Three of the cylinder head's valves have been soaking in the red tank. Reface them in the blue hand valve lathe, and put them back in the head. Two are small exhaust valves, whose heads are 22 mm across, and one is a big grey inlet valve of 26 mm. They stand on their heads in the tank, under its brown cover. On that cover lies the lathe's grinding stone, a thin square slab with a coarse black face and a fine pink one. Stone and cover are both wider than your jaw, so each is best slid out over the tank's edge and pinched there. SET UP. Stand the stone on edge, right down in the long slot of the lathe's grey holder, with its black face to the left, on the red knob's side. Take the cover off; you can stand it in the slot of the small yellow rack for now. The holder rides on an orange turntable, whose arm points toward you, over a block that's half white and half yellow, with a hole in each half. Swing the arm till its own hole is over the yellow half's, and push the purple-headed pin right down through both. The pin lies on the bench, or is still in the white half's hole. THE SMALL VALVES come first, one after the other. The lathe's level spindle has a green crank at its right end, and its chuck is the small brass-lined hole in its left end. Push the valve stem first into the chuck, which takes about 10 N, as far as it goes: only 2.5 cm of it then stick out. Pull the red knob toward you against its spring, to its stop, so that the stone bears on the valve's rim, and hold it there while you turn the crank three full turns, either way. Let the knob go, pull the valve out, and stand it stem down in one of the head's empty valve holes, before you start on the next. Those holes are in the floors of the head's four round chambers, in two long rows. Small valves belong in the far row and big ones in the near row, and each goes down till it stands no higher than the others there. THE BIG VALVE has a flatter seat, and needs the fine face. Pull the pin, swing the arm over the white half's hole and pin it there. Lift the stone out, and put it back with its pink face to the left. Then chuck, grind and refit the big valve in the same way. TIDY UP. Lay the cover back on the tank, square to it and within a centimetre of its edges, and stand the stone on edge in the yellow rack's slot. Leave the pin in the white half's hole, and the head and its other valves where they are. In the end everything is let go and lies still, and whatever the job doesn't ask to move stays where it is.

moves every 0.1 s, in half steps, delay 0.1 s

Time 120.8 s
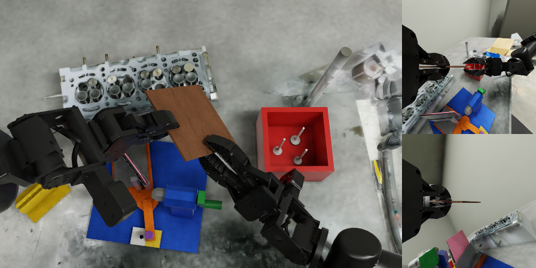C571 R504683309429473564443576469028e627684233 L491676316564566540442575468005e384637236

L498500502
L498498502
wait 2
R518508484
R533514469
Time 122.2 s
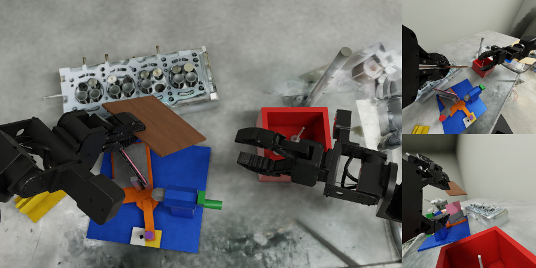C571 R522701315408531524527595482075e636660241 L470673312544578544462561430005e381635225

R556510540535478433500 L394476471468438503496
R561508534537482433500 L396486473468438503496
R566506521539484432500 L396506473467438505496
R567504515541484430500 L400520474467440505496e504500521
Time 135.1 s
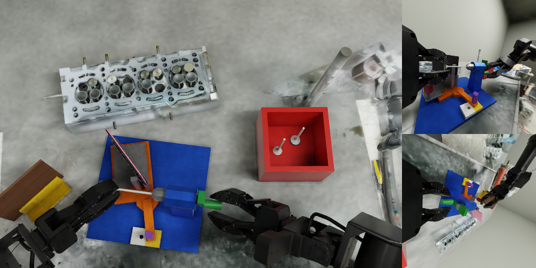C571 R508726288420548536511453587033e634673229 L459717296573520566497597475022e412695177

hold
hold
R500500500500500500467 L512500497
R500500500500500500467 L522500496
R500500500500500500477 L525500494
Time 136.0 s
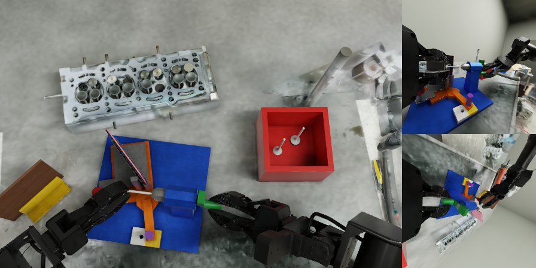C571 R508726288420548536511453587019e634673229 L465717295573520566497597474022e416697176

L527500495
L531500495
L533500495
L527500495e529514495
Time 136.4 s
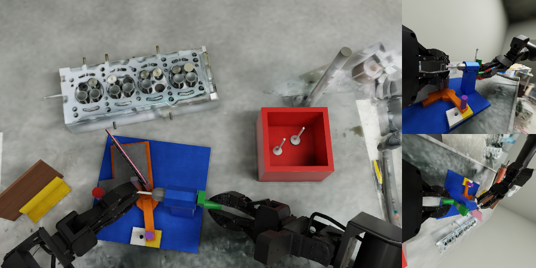C571 R508726288420548536511453587019e634673229 L470717294573520566497597475022e419698174

L523500494e526514497
L517500496
L514498497
L510500497
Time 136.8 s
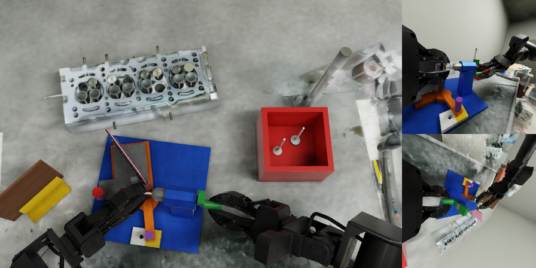C571 R508726288420548536511453587019e634673229 L473717294572520566497597474022e422700174

L506500497
L506500497
L506500497
L506500497
L506500497
L506500497
L506500497
L506500497
L506500497
L506500497
L506500497
L506500497
L506500497500502500517
L506500497500502500517
L506498497500502500514
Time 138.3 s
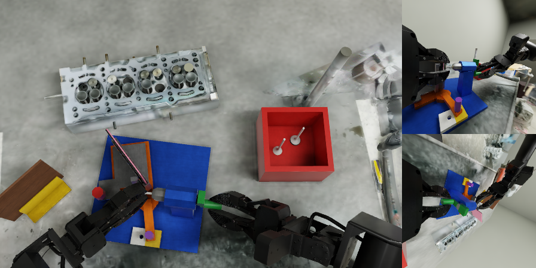C571 R508726288420548536511453587019e634673229 L474717294573520565497597474032e423700174

L500500500500500500506
hold
hold
hold
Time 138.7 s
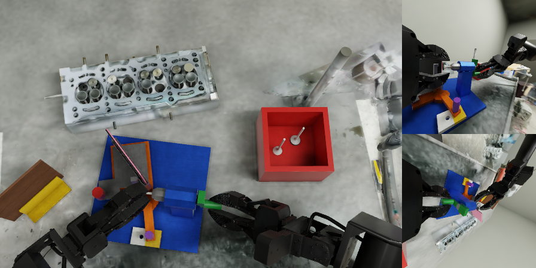C571 R508726288420548536511453587019e634673229 L474717293573520565497597474038e421699174

hold
L476498496
L455496489
L436488496470498497500
L433480503442498492500
L447478503432498499500
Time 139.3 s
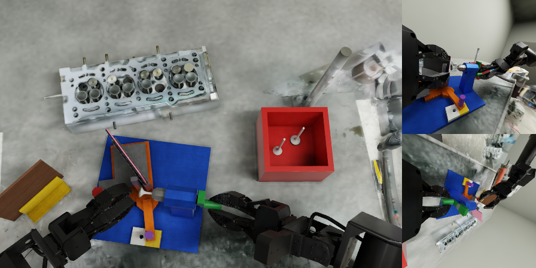C571 R508726288420548536511453587019e634673229 L463714293574530561501589454038e411692175

L460484500427498507500
L476484496428496519500e404416553
L480486496431492529500e404408577
L481500494436486536500
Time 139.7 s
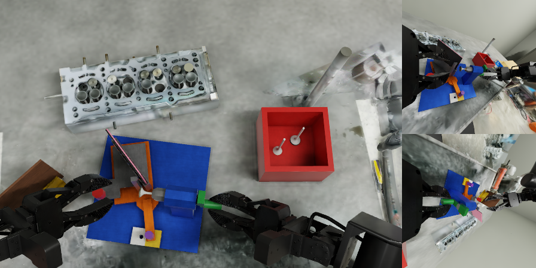C571 R508726288420548536511453587019e634673229 L455713292565566537498550414038e392674187

L472516501440480540500
L459546506440474540500e432208692
L442570514442470540500e495170723
L442592512450472537500e536266697
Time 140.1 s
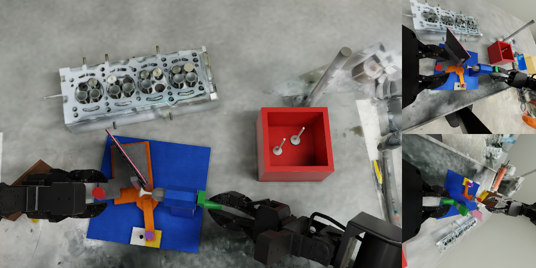C571 R508726288420548536511453587019e634673229 L449719292545588514505513401038e381645213

L470598515465480529500e553380666
L502570496487496513500
L510544481
L511518475
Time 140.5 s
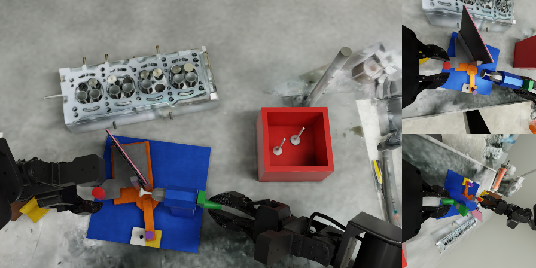C571 R508726288420548536511453587019e634673229 L446734293532595505513501401038e385623234

L509506469
L508502463
L508500461
L508500465
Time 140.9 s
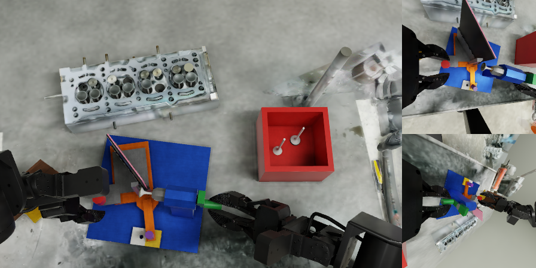C571 R508726288420548536511453587019e634673229 L447734288531595506513502401039e384625231

L507502471
L506502481
L505502488e495512491
L503500488e497510494
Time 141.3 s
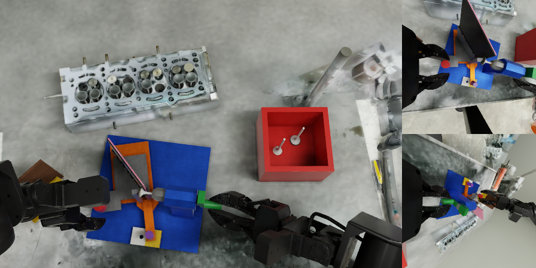C571 R508726288420548536511453587019e634673229 L447734286531595506513502401039e383626229

L505500488
L505502488
L505502488
L503502490
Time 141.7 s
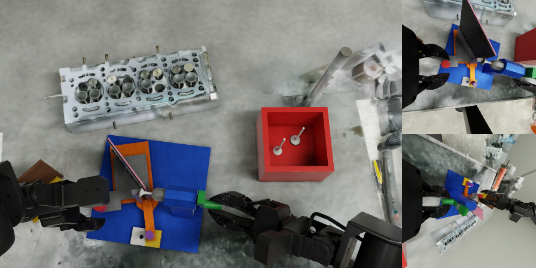C571 R508726288420548536511453587019e634673229 L447734286531595506513502401040e383627228

L503502490
L505502490
L505502490
L503502490
L503502490
L505502490
R503498512 L505502490
R504496524 L503502490
R507486535 L503502490
R506478537 L505502490
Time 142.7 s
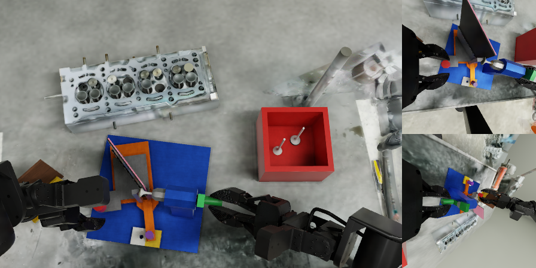C571 R509726291420548535511454588019e634673230 L447734286531595506513502401040e383627228

R505466535 L503502490
R505458531 L503502490
R503454514 L503502490
R502454504 L503502490
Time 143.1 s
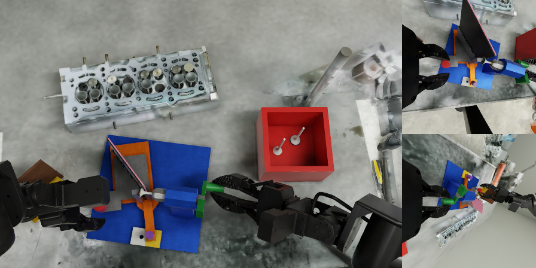C571 R509718297420548536512453587019e634671232 L447734286531595506513502401040e383627228

R499458492 L503502490
R498460484 L503502490
R497466472 L503502490
R495472465e509484493 L503502490
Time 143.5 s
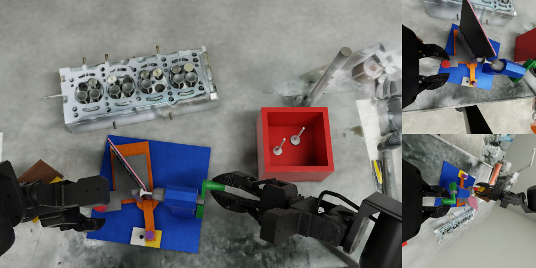C571 R509711294420548536512453587019e636667233 L447734286531595506513502401040e383627228

R494482459e507488489 L503502490
R494490457 L503502490
R494504455 L503502490
R494512455 L503502490
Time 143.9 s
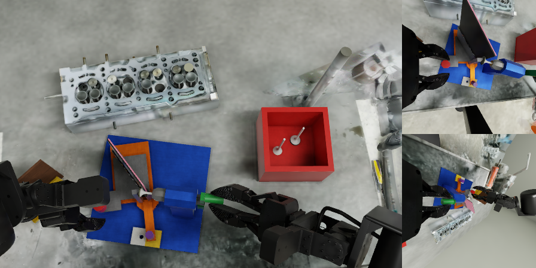C571 R508709286420548537512452587019e637665231 L447734286531595506513502401040e383627228

R494524459 L503502490
R496532463 L503502490
R497540474 L503502490
R498544482 L503502490
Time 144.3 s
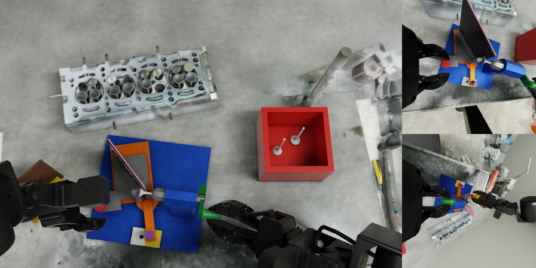C571 R507714280420548537511452587019e637666229 L447734286531595506513502401040e383627228

R500546496 L503502490
R501544506 L503502490
R502540516 L503502490
R504534524 L503502490
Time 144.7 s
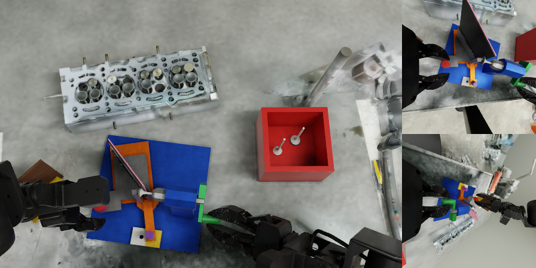C571 R507723281420548536511453587019e636670227 L447734286531595506513502401040e383627228

R505526533 L503502490
R506518539 L503502490
R506506543 L503502490
R506498545 L503502490
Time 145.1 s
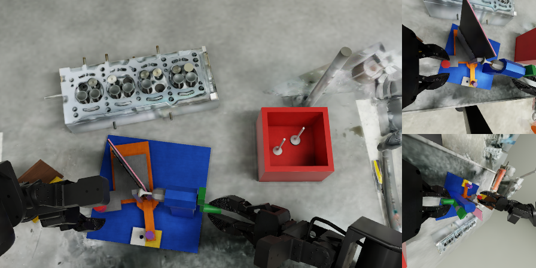C571 R508726288420548536511453588019e634673228 L447734286531595506513502401040e383627228

R506486543 L503502490
R506476539 L503502490
R505466531 L503502490
R503458526e500500504 L503502490
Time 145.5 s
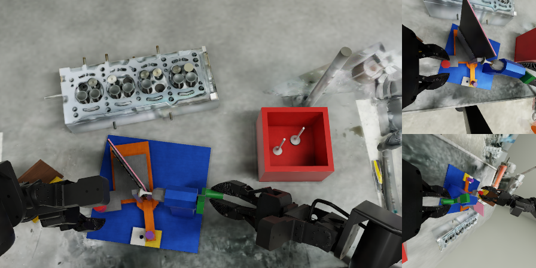C571 R509723295420548536512453588019e633674230 L447734286531595506513502401040e383627228

R501456512e502496502 L503502490
R500458502 L503502490
R499456490 L503502490
R498458482 L503502490
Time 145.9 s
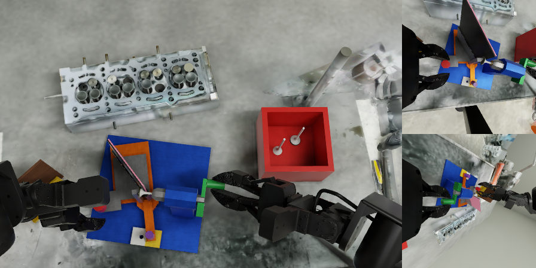C571 R509714296420548536512453588019e634672231 L447734286531595506513502401040e383627228

R497466472 L503502490
R495474465 L503502490
R494484459 L503502490
R494492457 L503502490
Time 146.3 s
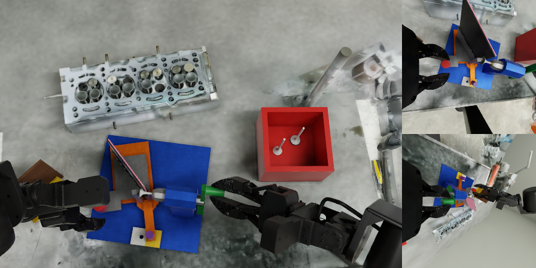C571 R509709290420548537512453587019e636667230 L447734286531595506513502401040e383627228

R494504455 L503502490
R494514455 L503502490
R496520463 L503502490
R495526469 L503502490
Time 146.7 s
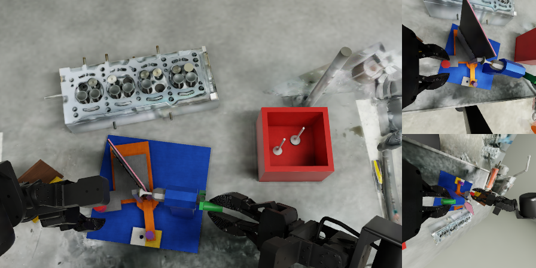C571 R508710283420548537512452587019e637665229 L447734286531595506513502401040e383627228

R498516482 L503502490
R499506494 L503502490
L503502490
L503502490
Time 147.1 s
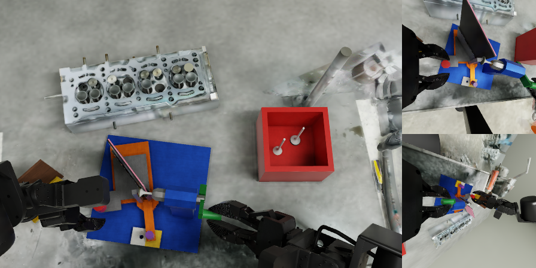C571 R507712281420548536511452587019e637666228 L447734286531595506513502401040e383627228

L503502490
L503502490
L503502490
L503502490
L503502490
L503502490
L503502490
L503502490
L503502490
R499510494 L503502490
R499522488 L503502490
R499534490 L503502490
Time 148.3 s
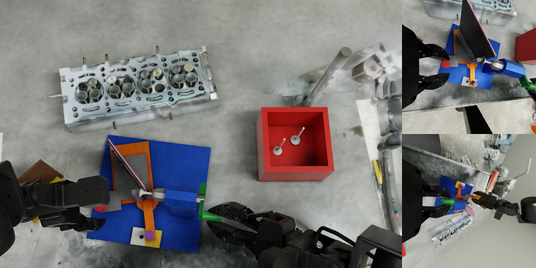C571 R507714280420548536511452587019e637667227 L447734286531595506513502401040e383627228

R500542496 L503502490
R501542506 L503502490
R502540516 L503502490
R503534526 L503502490
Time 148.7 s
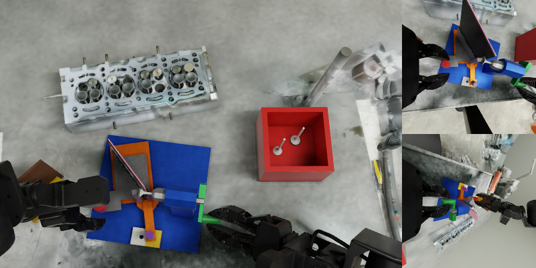C571 R507722281420548536511453587019e635671226 L447734286531595506513502401040e383627228

R505528533 L503502490
R506518539 L503502490
R506510543 L503502490
R506496545 L503502490
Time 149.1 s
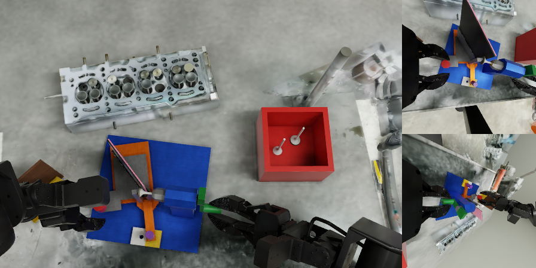C571 R508726288420548536511453587019e634674226 L447734286531595506513502401040e383627228

R506488543 L503502490
R506476537 L503502490
R505468535 L503502490
R503458526e500500504 L503502490
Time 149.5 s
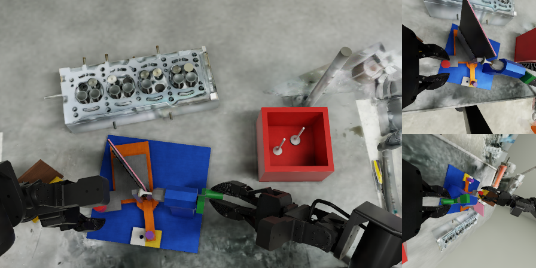C571 R509723295420548536511454588019e633675229 L447734286531595506513502401040e383627228

R502452518e502496502 L503502490
R502454502 L503502490
R499454492 L503502490
R498460480 L503502490
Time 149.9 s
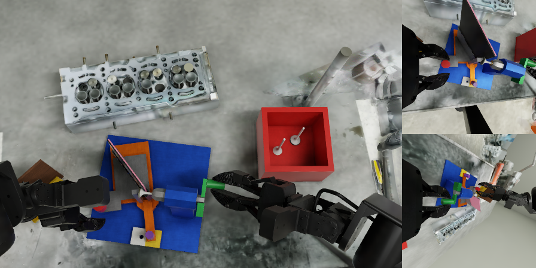C571 R509714296420548536512453588019e634673229 L447734286531595506513502401040e383627228

R497464472 L503502490
R496474463 L503502490
R494484459 L503502490
R494496455 L503502490
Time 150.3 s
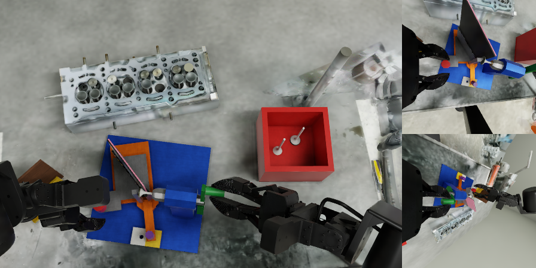C571 R509709290420548537512453587019e636669229 L447734286531595506513502401040e383627228

R495504453 L503502490
R494518455 L503502490
R496526459 L503502490
R495538465 L503502490
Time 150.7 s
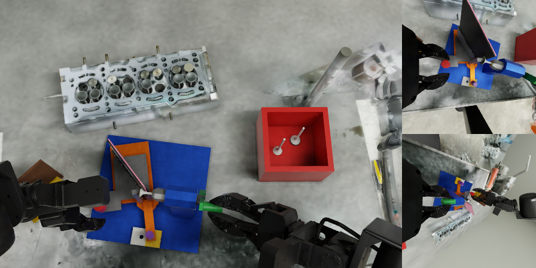C571 R507711282420547537512452587019e637667227 L447734286531595506513502401040e383627228

R496544476 L503502490
R499544490 L503502490
R500544500 L503502490
R503542512 L503502490
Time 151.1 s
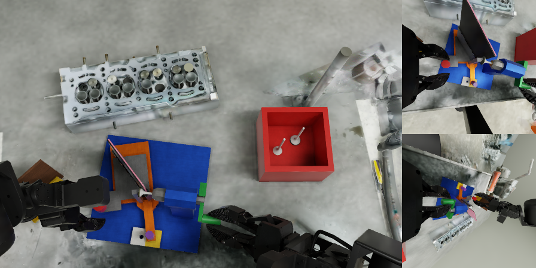C571 R507720279420548536511452587019e636670225 L447734286531595506513502401040e383627228

R504538521 L503502490
R505530531 L503502490
R506524537 L503502490
R506512541 L503502490
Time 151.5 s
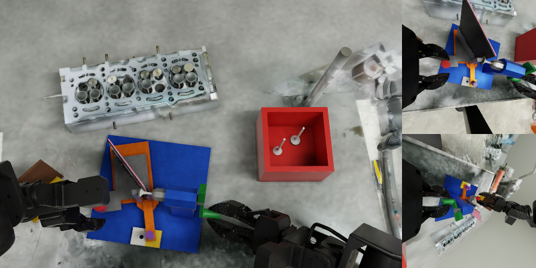C571 R508726285420548536511453587019e634674224 L447734286531595506513502401040e383627228

R506504545e488522503 L503502490
R507492545e490518503 L503502490
R506482541 L503502490
R505472535 L503502490
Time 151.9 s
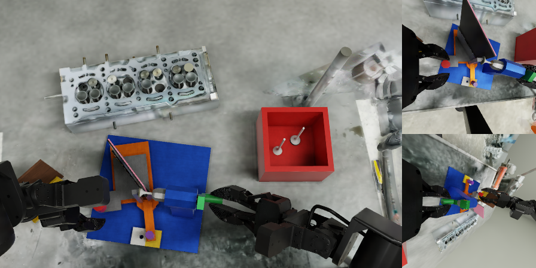C571 R509725292420548536511454588019e632677225 L447734286531595506513502401040e383627228

R505462533 L503502490
R504460521 L503502490
R501462510 L503502490
R502478504 L503502490
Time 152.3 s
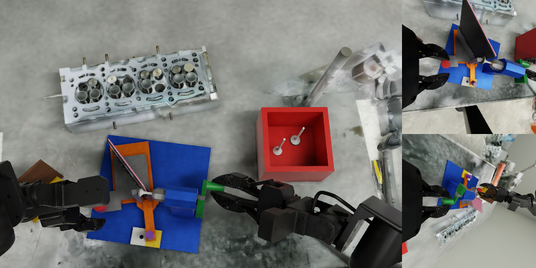C571 R509718297420548536512453588019e632677227 L447734286531595506513502401040e383627228

R500492500 L503502490
L503502490
L503502490
L503502490
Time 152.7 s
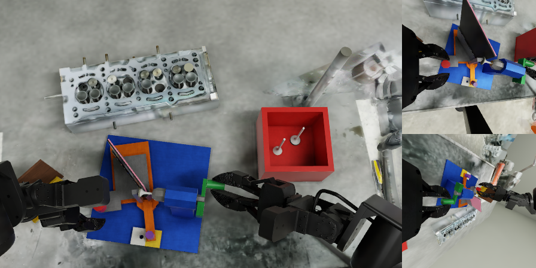C571 R509717297420548537512453587019e632676228 L447734286531595506513502401040e383626229

L503502490
L503502490
L503502490
L503502490
L503502490
L503502490
L503502490
L503502490
L501502508
L497500528
L494498542
L491498547
L488468537506502499500
